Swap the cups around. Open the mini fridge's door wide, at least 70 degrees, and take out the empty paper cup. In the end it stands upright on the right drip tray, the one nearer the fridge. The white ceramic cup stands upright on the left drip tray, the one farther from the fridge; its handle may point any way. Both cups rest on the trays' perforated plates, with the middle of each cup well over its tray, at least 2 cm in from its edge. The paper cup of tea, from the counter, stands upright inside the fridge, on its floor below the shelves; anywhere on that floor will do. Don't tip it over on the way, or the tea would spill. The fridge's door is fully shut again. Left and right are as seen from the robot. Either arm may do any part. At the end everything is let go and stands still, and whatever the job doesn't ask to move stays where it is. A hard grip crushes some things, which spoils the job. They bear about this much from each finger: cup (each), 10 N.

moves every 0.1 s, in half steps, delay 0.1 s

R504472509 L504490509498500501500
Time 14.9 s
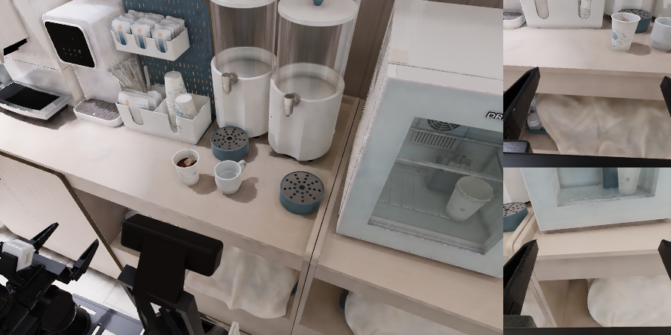C546 R565643286537496593593508464101 L409645343534501594594504466101

R509442518 L508480521494500502500
R508444516 L507484519493500503500
R512446521 L507486519494500502500
R518442530502502499500 L508482522496500501500
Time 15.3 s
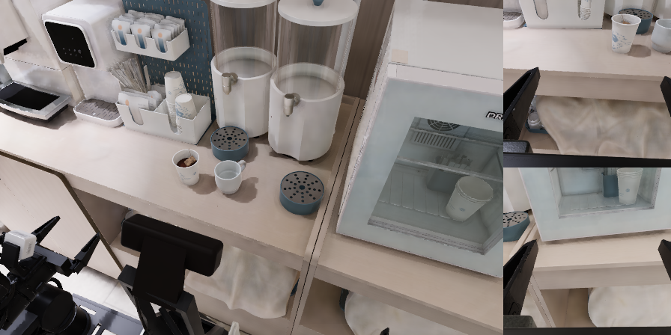C546 R567636289537496593593508463101 L410642346534503594594504466101

R517432539502502499500 L511482528493500503500
R522436541499506498500 L514484531493502503500
R533438541499512498500 L516482532493502503500
R532440546499512498500 L518484532493504503500
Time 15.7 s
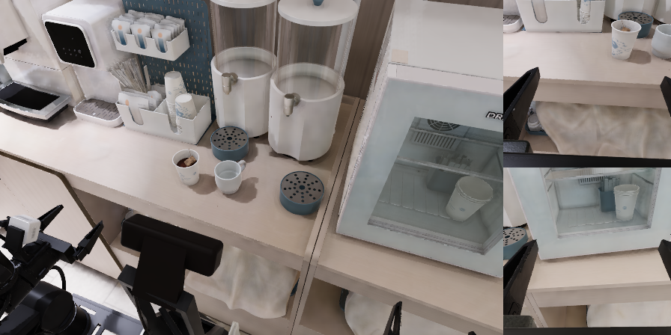C546 R571624295540496592592508461101 L412638351535506594594504465101

R524446553499512498500 L519486533492502501500
R511450564499504498500 L520488537492502501500
R512456566499506496500 L523490538493504503500
R513462568497512497500 L526494540493506503495
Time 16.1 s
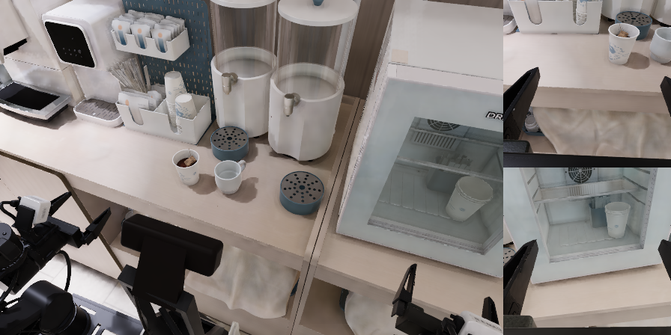C546 R576615305547496588588507454101 L416635357536510593593503463101

R503466571497512499500 L524498540493504503495
R497468576497510499500 L522500541493502503500
R488476575499510498500 L526504541493504503500
R480484576499512498500 L529506543493504503500
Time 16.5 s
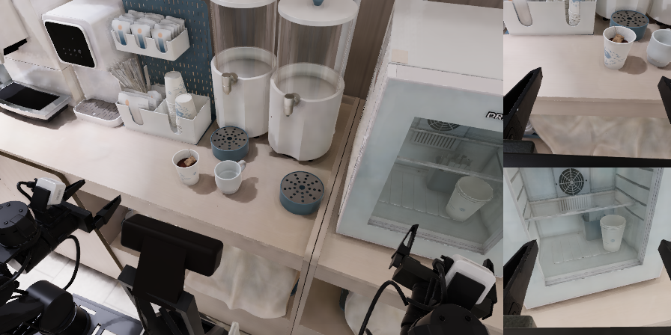C546 R577609318555497583583506445101 L420633364539514591592503460096

R473490576497510499500 L531508542492504501500
R464496574496510500500 L531510542492504501500
R457502567497510499500 L531514542493504503500
R450506566497510497500 L531516542493506503500
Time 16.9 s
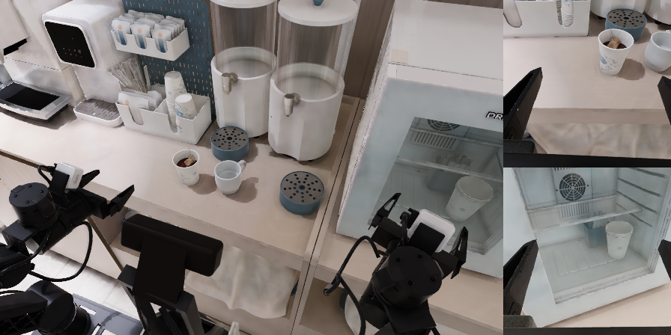C546 R572607333563498578578504437101 L426635373541519589591502458096

R445514559497510497500 L533520541493506503500
R441520552497510499500 L533524541493504503500
R439524549496508500500 L534528539493504503500
R435526542496508500500 L533530537493504503495
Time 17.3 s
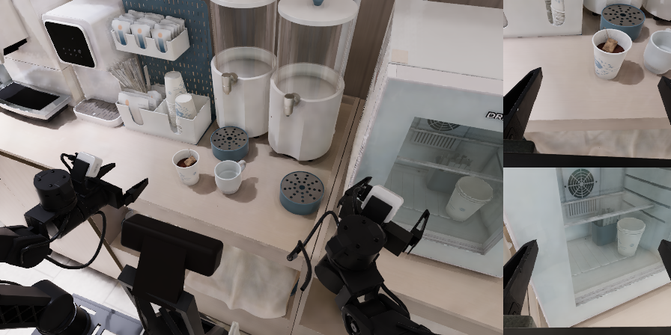C546 R563610341568498573573502432101 L431637380544522587589502455096

R434528534498508501500 L532532535493504503495
R432532530497508499500 L532532535494504502500
R456520519 L521522522
R478512527500510500500 L520526520494502502500
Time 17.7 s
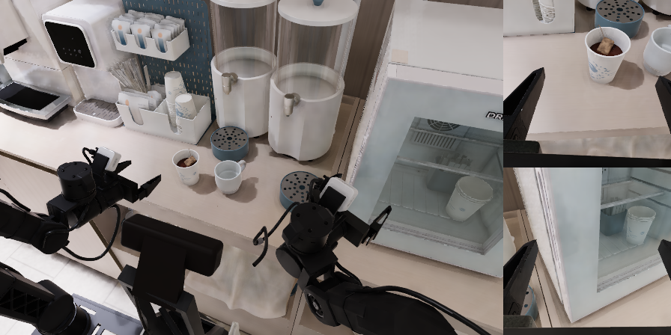C546 R552616347573500569569500427101 L437642386545526585588502453092

R497506531501518502500 L526528522494502502500
R496510536500520500500 L527534526494504502500
R498508522497512499500 L516524515
R506502517501510502500 L512518510
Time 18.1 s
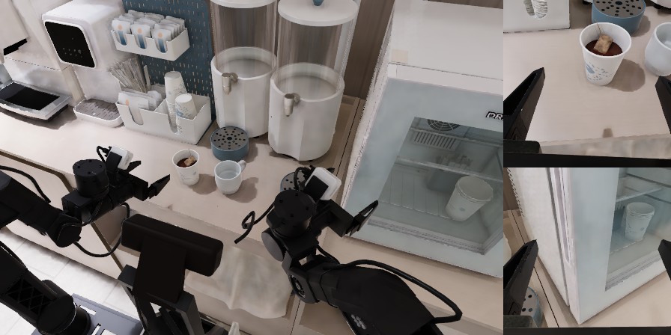C546 R550618353579500562562499421101 L440647390546528584587501451092

R518496513503510501500 L512516510496500501500
R519496512503512501500 L514520508
R515502511500510500500 L511516507
R512500510500508500500 L511514507498502501500
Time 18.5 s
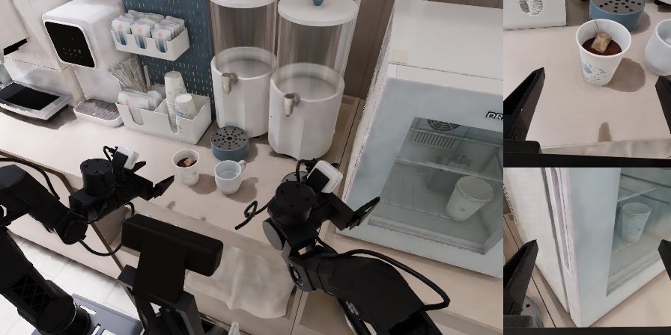C546 R553617355582500557557500418101 L442649392547529583587501451092

R514500510500508500500 L509514507
R514500510500508500500 L509514507
R512500508500508500500 L508512505498502501500
R506500504 L508508503
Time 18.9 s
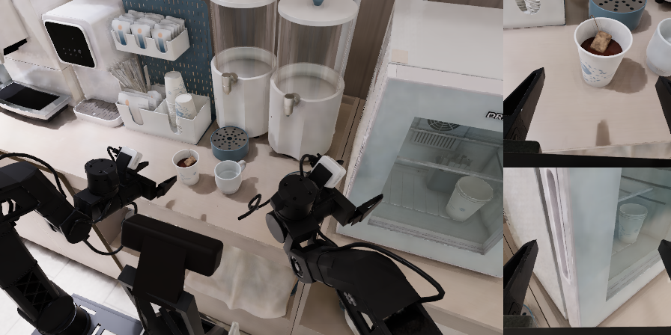C546 R555617357585500553553500415101 L443651393547530583587501451092

L505504502
L503504501
L502506499
L502506499
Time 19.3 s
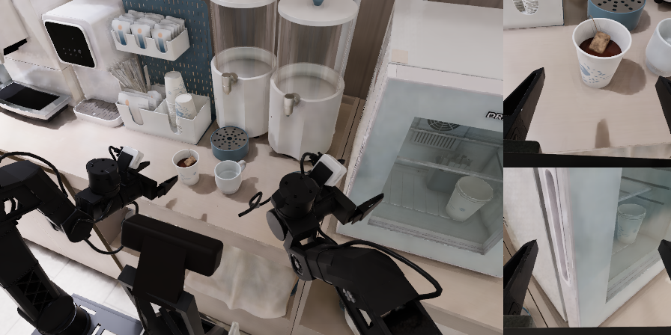C546 R555617357585500553553500415101 L444651394547530583587501450092

L502506499
L502504499
hold
hold
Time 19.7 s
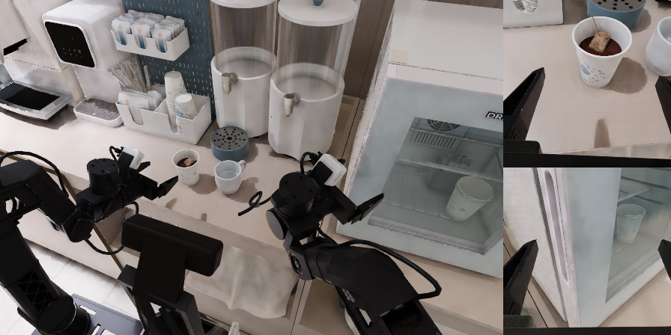C546 R555617357585500552552500415101 L444651394547530583587501450092

hold
R507500506 L505510509
R513500512 L510518515
R524500519 L520538531
R530500523 L529546543
R523500515 L520536531
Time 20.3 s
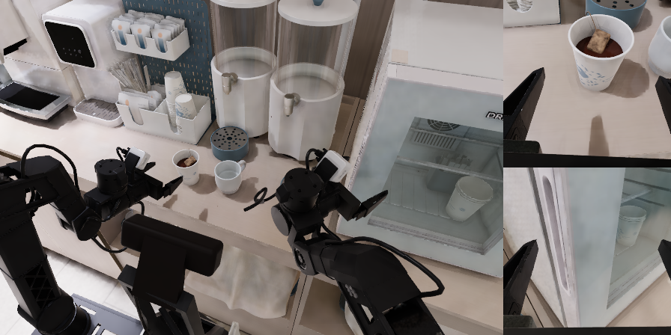C546 R559617360586500552552500414101 L447656398548530582586501450092

R518500513 L519530529498500501495
R516500513 L523524538501500497495
R520502514 L528526547499500498494
R521502511 L526524546500498500494
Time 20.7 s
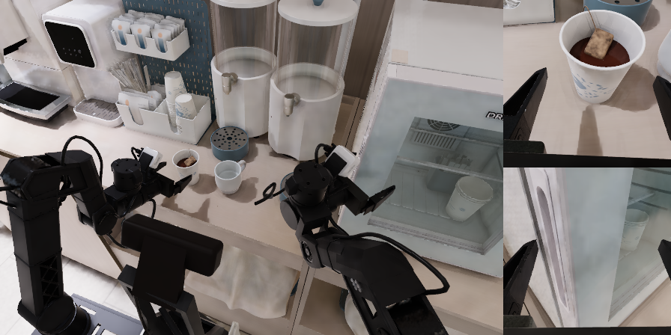C546 R563617362586500552552500414101 L451662404548531582586500449087

R514502503 L525510544502498499494
R507500495 L524504542502500499494
R497500482 L518504530500500500494
R494500472 L510500522502500499494
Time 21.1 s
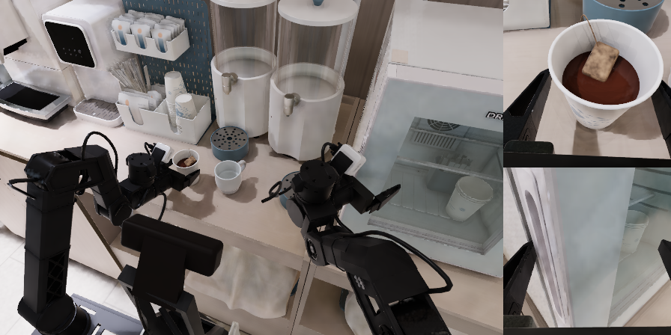C546 R565618362586500552552499414101 L456665412548531582586501450078

R490498463 L504500511502500499494
R488498457 L502500506500500500494
R484498468 L499498503500500500494
R484498480 L499496503500500500494
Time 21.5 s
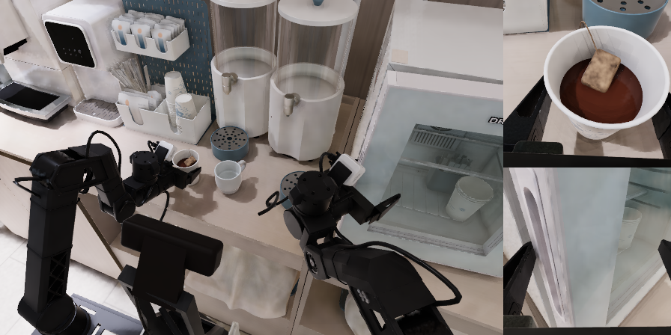C546 R563618357586500552552500414101 L457665414548531582586501450071

R491500505 L499496503500500500494
R500500522 L499496503502500499494
R514500520 L501498502502500499494
R526502512 L501498502500500500495
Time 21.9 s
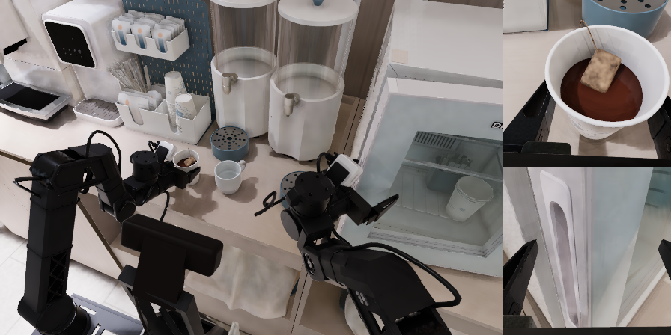C546 R563617358586500552552500414101 L457666414548531582586501450063

R520500484500496500500 L500488500500500500494
R507500461500494500500 L500480500500500500495
R497498452500492500500 L500464500501500497495
R493498458500494500500 L501454504503500497507
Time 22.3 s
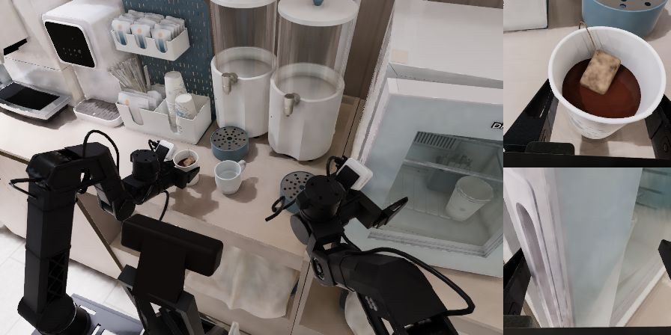C546 R565618353584500554554499416101 L457665413548534581586500449061

R495498465501496502500 L501452504
R494500472500496500500 L501460504
R494500479 L501470502
R496502482 L501474504
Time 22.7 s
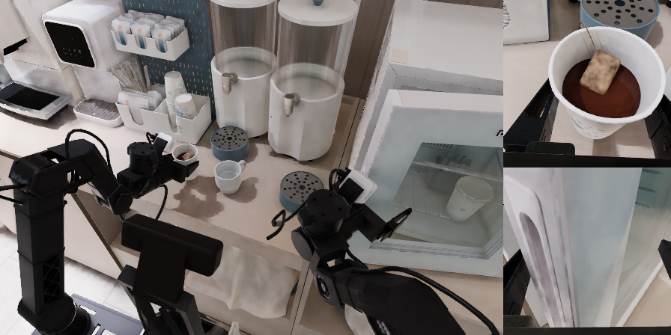C546 R565617348583500555555500417101 L457659413548533581586500449061

R496502484500496500500 L501474502
R496500484 L499472503
R496500484 L499472503
R497500486 L500474504
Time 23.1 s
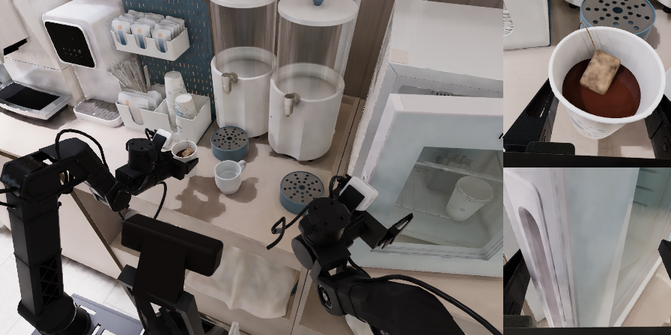C546 R564618345582500557557499418101 L457656413548533581586500449061

R496500491 L500482504
R498500494 L500486504
L499490503
L499490503
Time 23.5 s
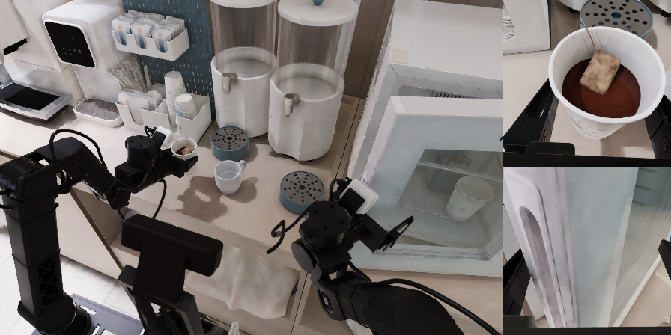C546 R564618344582500557557500418101 L457654413548533581586500449061

L499490503
L499490503
L499492503
L499496503
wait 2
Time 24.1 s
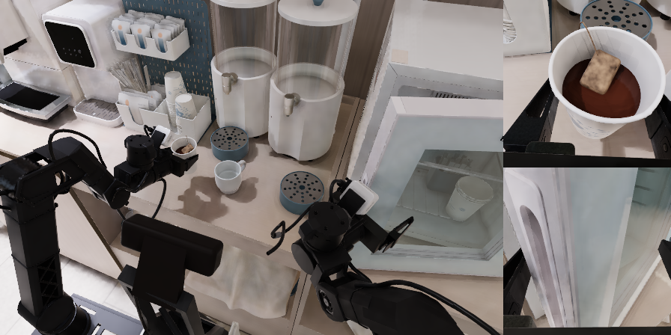C546 R564618344582500557557500418101 L457653414548532582586500449061

hold
hold
R500500478500488500500 L507490497
R500500455500476500500 L516478496500502500500
R505498430501470502500 L531464492502506499500
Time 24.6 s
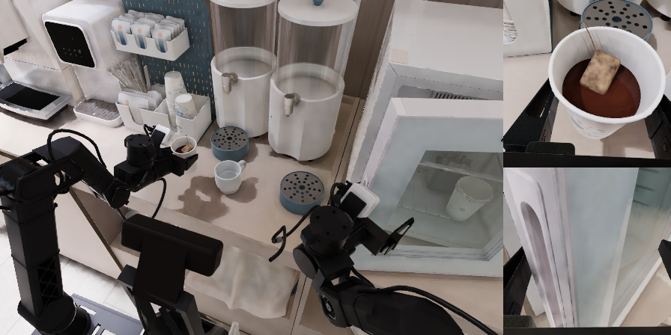C546 R564618341577500564564499423102 L457652414548532582586500450061

R509498422501470502500 L544456488502508499500
R511500432500476500500 L542462486500508500500
R514500435503478501500 L544468488500510500500
R515502432500476500500 L549472488500510500500
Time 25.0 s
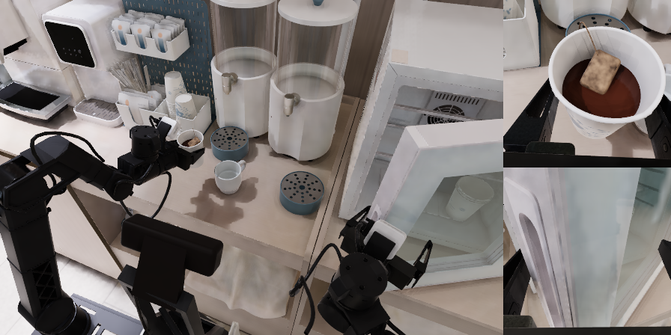C546 R565617329565500576576500435102 L463646412551532580584500446061

R518500423500476500500 L556474485500510500500
R513498450501486502500 L538482488502506499500
R518500451503492501500 L540490487502508499500
R521502443500492500500 L548496486500510500500
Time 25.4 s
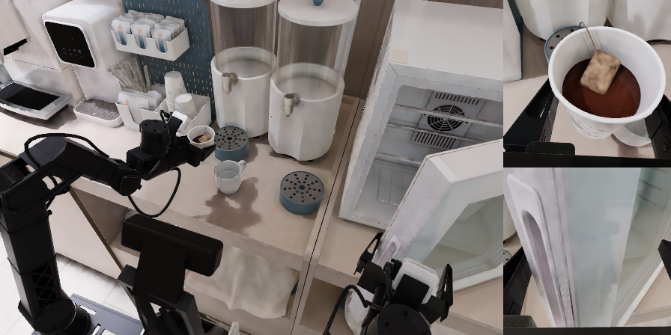C546 R567617317554500584584500446102 L471641411555531578582500442061

R527498426503490501500 L564496482498512501500
R521496447503492501500 L546500485499508503500
R525496448503500501500 L546502487499508503500
R529498440 L554504484499510503500
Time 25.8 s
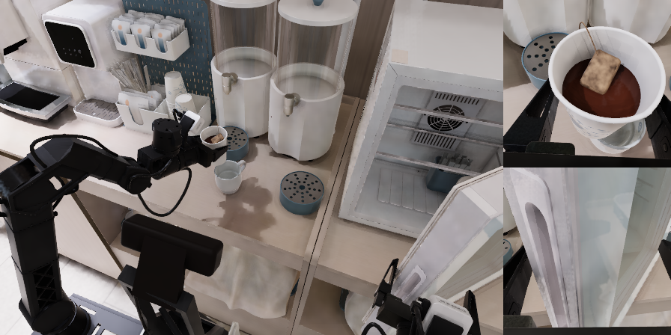C546 R571618306549500587587499451102 L480640408559531574578500438061

R533494428503504501500 L568504481500514500500
R523492448503504503500 L549506484500510500500
R525494452503508501500 L548506486499510503500
R532498443500514500500 L556506483499510503500
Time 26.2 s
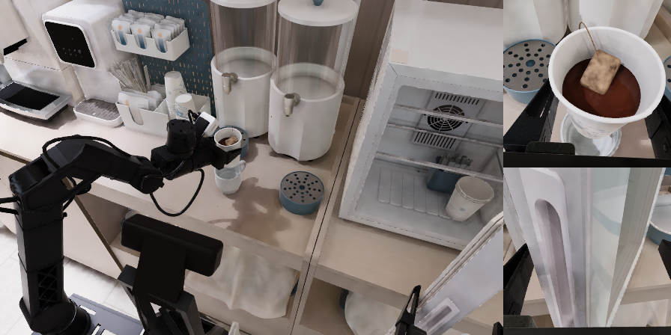C546 R576618295551501586586499449102 L490640406564531570574500433061

R538496430503516501500 L566502482500512500500
R528492449503512501500 L547504484500510500500
R528492451503516501500 L550506485501510502500
R532496443501524502500 L561504481501512502500
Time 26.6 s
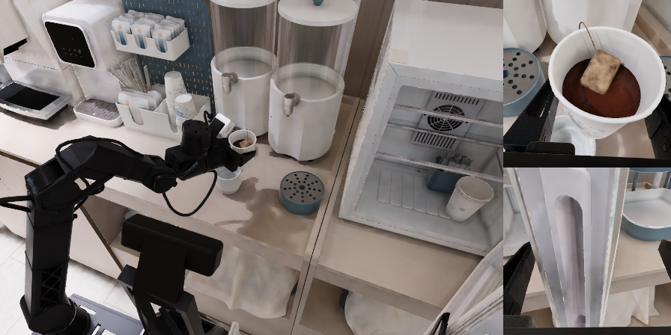C546 R581618285558500581581499442102 L498640404568531567570500429061

R537496435503528501500 L571506478498514501500
R535494440503530501500 L574510476498514501500
R529496446502530499500 L577514477499514503500
R524498457502528499500 L568510476501514502500
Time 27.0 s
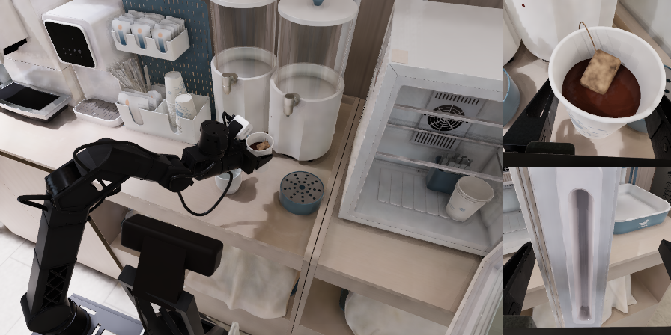C546 R588618274572500570570500428102 L511640401572531562565500424061

R521498460502528499500 L568514476500514500500
R522498462500532500500 L571518478500514500500
R518498468500528500500 L562518477501514502500
R518500470500530500500 L563524474499514503500
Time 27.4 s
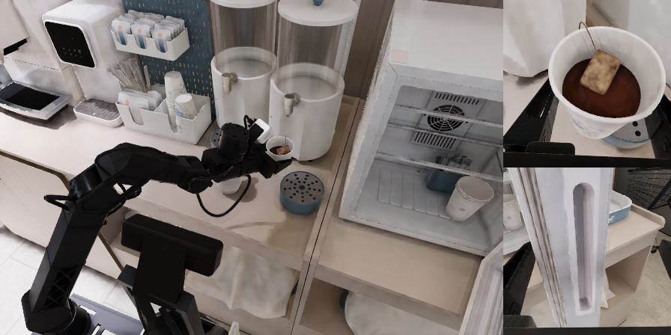C546 R592618266584500554554500416102 L523642398577530556559500419061

R520500467500534500500 L568530476499514503500
R511502479498524501500 L552520480500510500500
R508500482498522501500 L539522483500508500500
R510500477498528501500 L532522488500506500500
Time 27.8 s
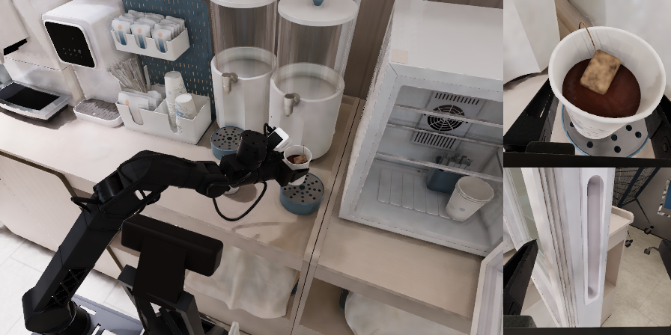C546 R595618260593500537537500407102 L533646395581531550553500415061

R497500497500504500500 L524524491
R481500522500474500500 L519528488
R468500518500464500500 L512524491
R465496509503462501500 L508520493
